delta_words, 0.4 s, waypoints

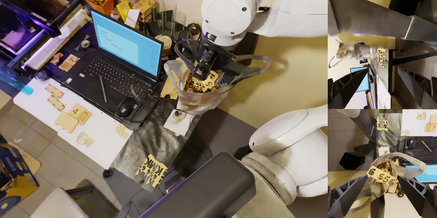R 118 462 261, 1 100 0, -85 0 53, 76. L -135 782 -131, 49 43 76, -23 90 -36, 88. Camera 848, 0 95 32, 100 0 0

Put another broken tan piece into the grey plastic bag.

R right 21 down 13 away 47 cw 5 close 16 L right 0 tipaway 0 close 1
